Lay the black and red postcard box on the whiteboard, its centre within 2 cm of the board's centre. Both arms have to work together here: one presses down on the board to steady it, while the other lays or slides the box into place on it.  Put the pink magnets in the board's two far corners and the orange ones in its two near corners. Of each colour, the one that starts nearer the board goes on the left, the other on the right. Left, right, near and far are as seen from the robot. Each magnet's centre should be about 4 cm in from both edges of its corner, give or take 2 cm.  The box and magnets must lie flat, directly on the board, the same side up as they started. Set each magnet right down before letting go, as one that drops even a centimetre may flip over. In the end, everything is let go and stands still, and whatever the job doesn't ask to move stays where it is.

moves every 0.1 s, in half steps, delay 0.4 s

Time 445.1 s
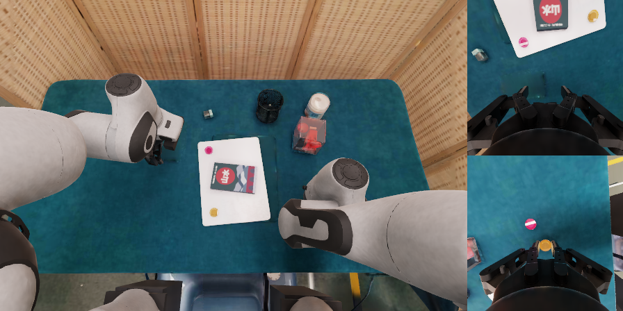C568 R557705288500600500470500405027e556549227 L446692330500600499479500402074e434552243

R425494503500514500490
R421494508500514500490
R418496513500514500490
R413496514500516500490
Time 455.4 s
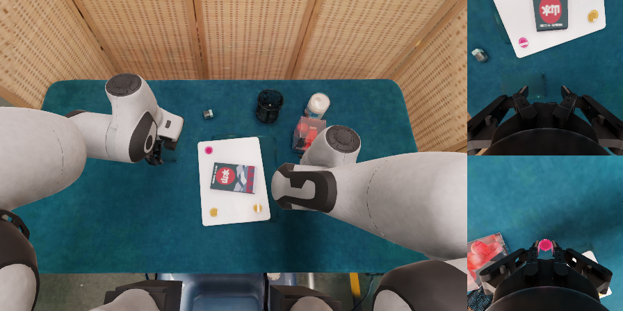C568 R555703308499600502456501410027e554552236 L446692330500600499479500402074e434552243

R442516561495504497490
R436514568497504497490
R447512558
R445512560
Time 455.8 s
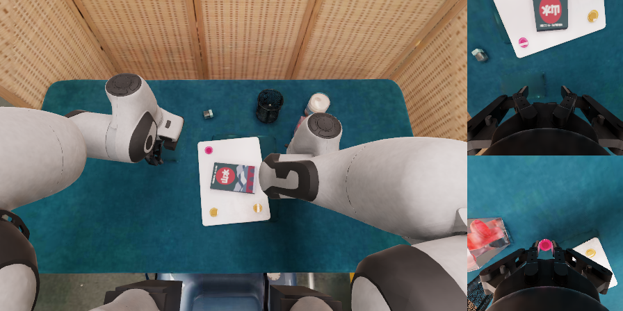C568 R547703315499600502455501410027e551553240 L446692330500600499479500402074e434552243

R442512561495504497490
R434512569495504497490
R445512560497504497490
R442514561497504495490
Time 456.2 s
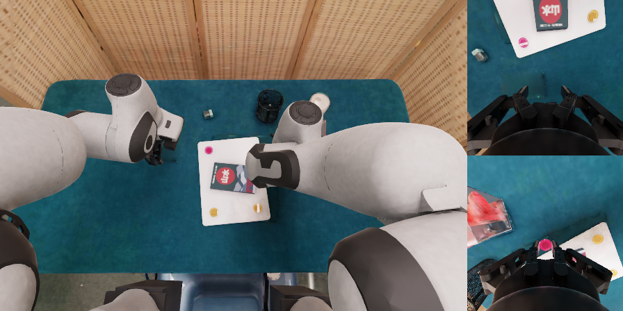C568 R538703323498600502455501410027e548556245 L446692330500600499479500402074e434552243

R442516563497504495490
R441514565497504495490
R452512556497504495490
R459520551497504495490
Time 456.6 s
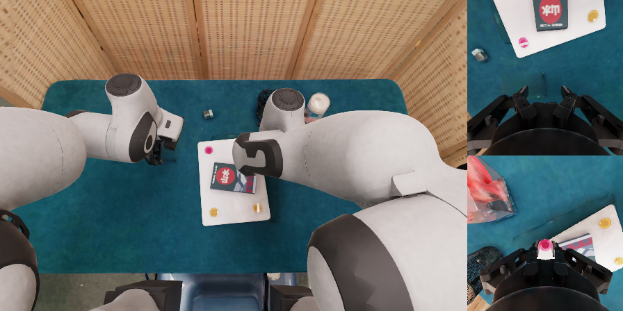C568 R529703331498600502455500410027e544559249 L446692330500600499479500402074e434552243

R468524543497504495490
R473528538497504495490
R482524530497504495490
R490528522497504495490
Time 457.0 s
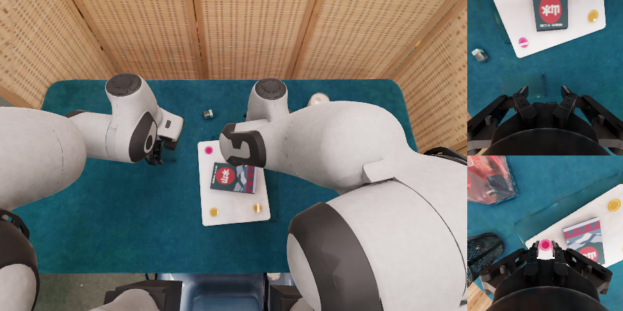C568 R520703338498600502455500411027e541563253 L446692330500600499479500402074e434552243

R498528516497504495490
R501528511497504495490
R501524511497504495490
R501522511
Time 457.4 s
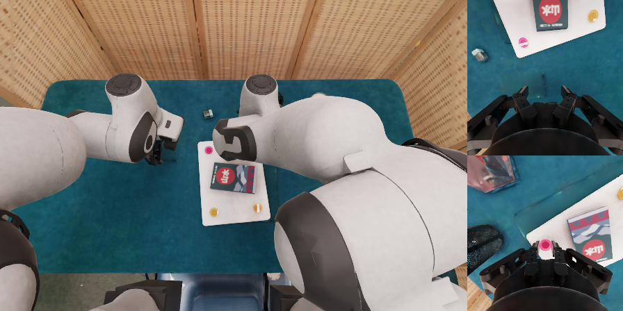C568 R516706342498600501455500411027e538566257 L446692330500600499479500402074e434552243

R501520513
R504520509
R505520505
R504518507
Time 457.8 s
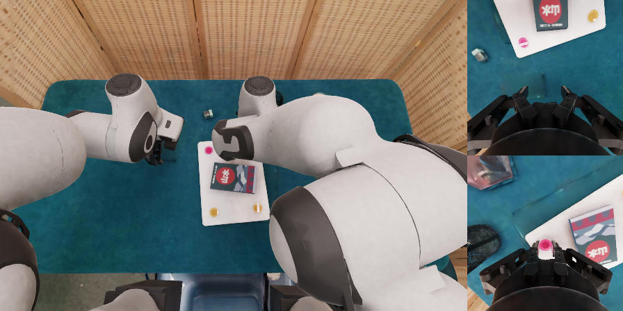C568 R516709342498600500455499411027e538568259 L446692330500600499479500402074e434552243

R504514509
R504510509
R503506511
R503504513
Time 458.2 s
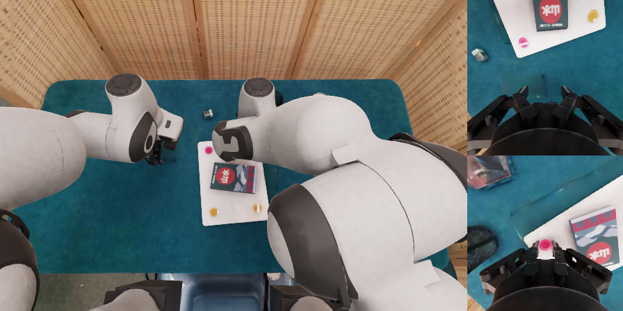C568 R516711342499600499455499411027e537569260 L446692330500600499479500402074e434552243

R503504513
R503504513
R503504513
R503504513
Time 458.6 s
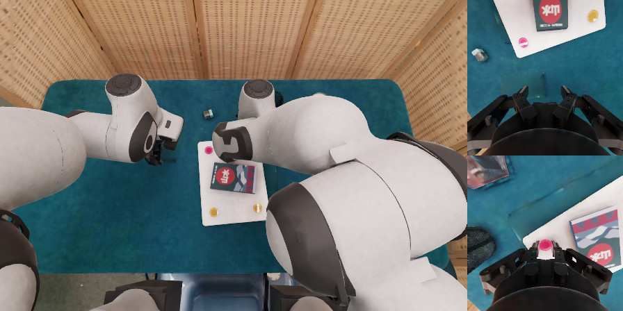C568 R516712341499600499455498411027e537569260 L446692330500600499479500402074e434552243

R501504511
R501504511
R502502509
R502502507
R503502505
R503502503
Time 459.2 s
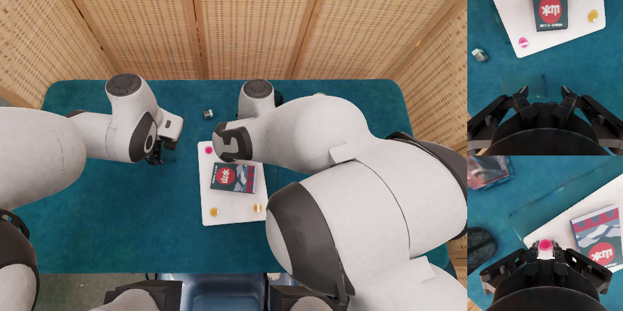C568 R516712342499600499454499411027e537569261 L446692330500600499479500402074e434552243

R503502503
R503502503
R503502503
R503502503
R503502503
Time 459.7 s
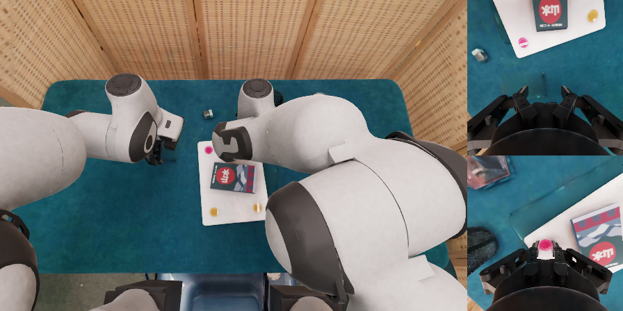C568 R516712343499600500454500411027e537570261 L446692330500600499479500402074e434552243

R503502503
R502502501
R502502501
hold
hold
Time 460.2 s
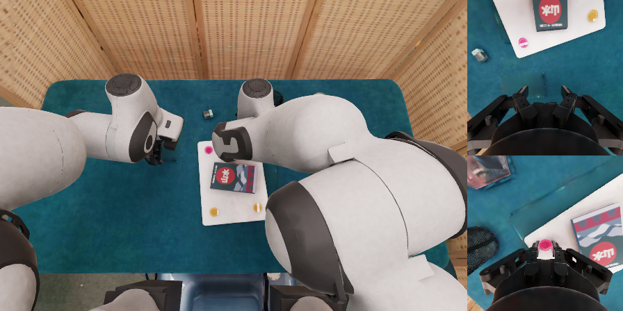C568 R516712343500600500454500411027e537570261 L446692330500600499479500402074e434552243

R500500500500500500522
R500498500500500500522
R500498500500500500522
R500498500500500500516
R502474499
R505450497
R523412498500500500525
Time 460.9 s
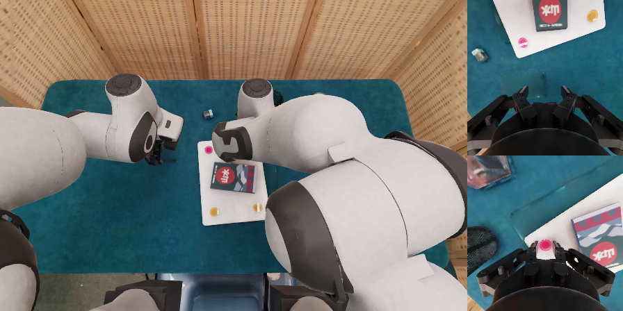C568 R516712343500600500454500411039e537570261 L446692330500600499479500402074e434552243

R543378493498500499525
R567362489498500499524
R583360485498498501512
R574386478
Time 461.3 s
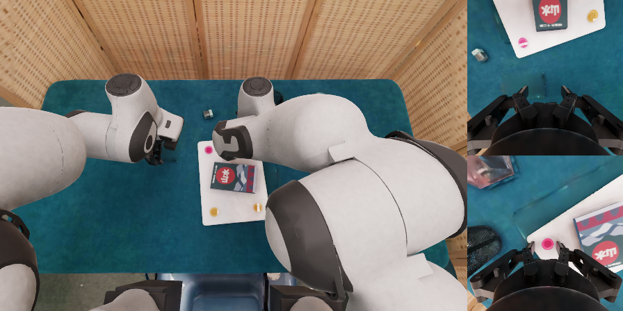C568 R516710345500600501454501411050e538569260 L446692330500600499479500402074e434552243

R558416470497494503500
R533452463495494503500
R511476459496494501500
R498490460496494501500
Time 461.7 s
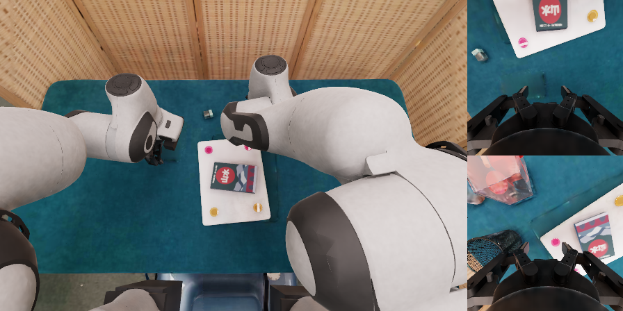C568 R525694349501600502452502412074e542563255 L446692330500600499479500402074e434552243

R495492464496494501500
R495490465498494501500
R494488467498494501500
R494488467497494503500
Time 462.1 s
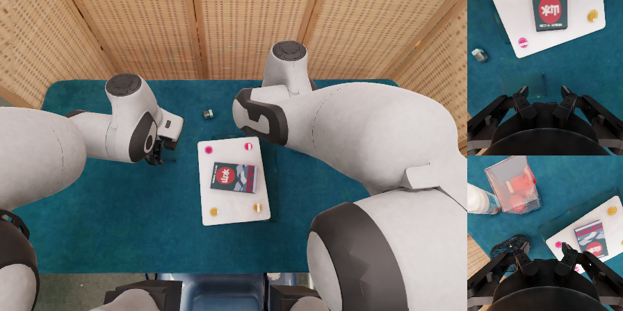C568 R531687349501600501452502413074e545560251 L446692330500600499479500402074e434552243

R494488469497494503500
R494488469497494503500
R494486469497494503500
R492486469497494503500
R494486469497494503500
R494486469497494503500
R494486469497494503500
R494486469497494503500
R492486469497494503500
R494486469497496503500
R493486473
R493488480
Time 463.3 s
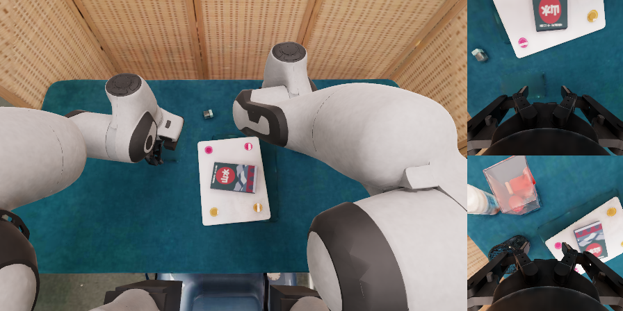C568 R532688348501600501452501412074e545560251 L446692330500600499479500402074e434552243

R494490484
R493492486
R493494486
R493494486
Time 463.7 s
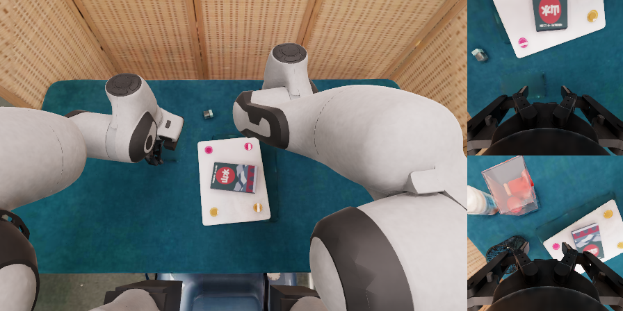C568 R532687346501600500453501412074e546559249 L446692330500600499479500402074e434552243

R493494488
R493494488
R494494490
R494494490
R494494490
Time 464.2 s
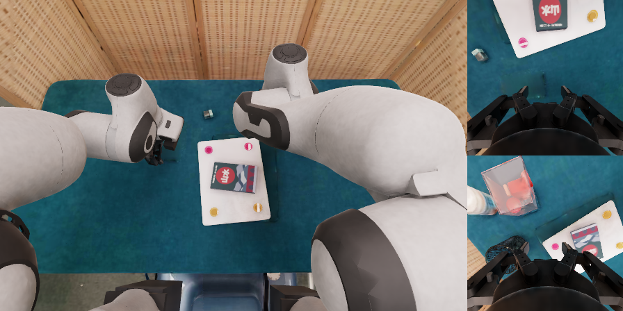C568 R532687346501600500453500411074e546559249 L446692330500600499479500402074e434552243

R494494490
R494494490
R494494492
R495496495
R497498497
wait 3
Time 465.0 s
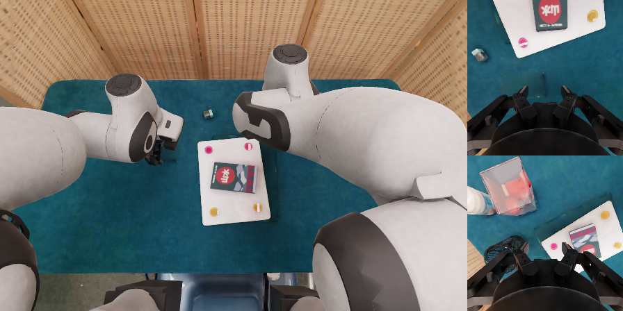C568 R531687345500600500454500411074e546558248 L446692330500600499479500402074e434552243

hold
hold
hold
hold
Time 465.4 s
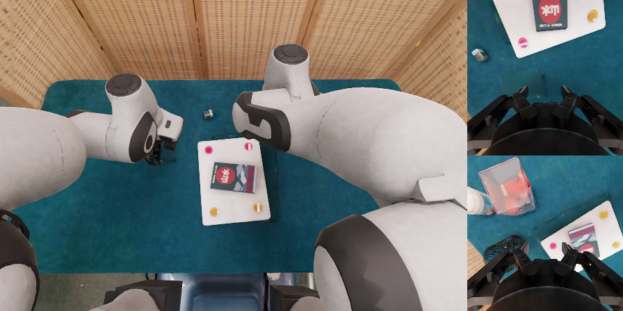C568 R531686344500600500454500411074e546558248 L446692330500600499479500402074e434552243

done
